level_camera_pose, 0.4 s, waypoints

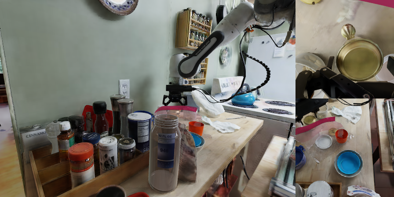R 173 258 865, 1 100 0, -99 1 13, 87. Camera 315, 0 20 98, 100 -2 0
R543564466501600500401501513087

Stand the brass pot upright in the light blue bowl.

R544566466501600500401501513088
